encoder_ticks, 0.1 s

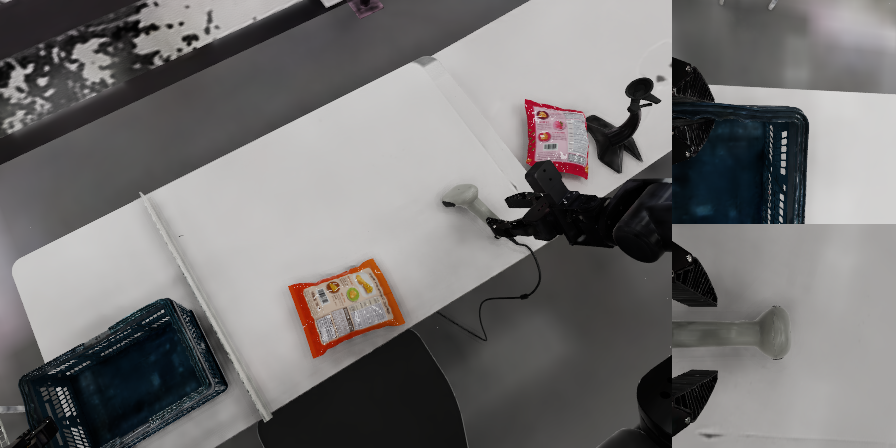R joints -51 -93 102 -101 -80 2 -1, 329 -488 89, 52 12 -85, 22 -97 0, 56. L joints -92 81 -116 -86 98 38 2, 443 510 151, 38 -6 -92, -4 -100 5, 13. Camera 225 17 1068, 27 -17 -95, -54 -84 0
1464,994,3213,897,1134,2071,2032,56,1001,2969,732,1069,3157,2484,2070,13

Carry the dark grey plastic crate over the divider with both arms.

1449,945,3194,846,1136,2100,2038,47,1001,2969,732,1069,3157,2484,2070,0
